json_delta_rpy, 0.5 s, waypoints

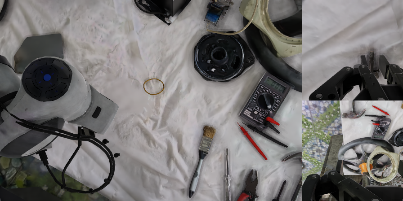R 345 -333 386, 44 0 -90, -1 100 0, 88. L 309 151 22, 0 0 -100, 72 69 0, 26. Camera 250 -46 886, 18 9 -98, 46 -89 0

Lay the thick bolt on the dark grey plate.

{"left": {"position": {"x": -0.1, "y": -0.3, "z": -14.0}, "rotation": {"roll": 0.1, "pitch": 0.2, "yaw": 0.4}, "grip": 0.30}}
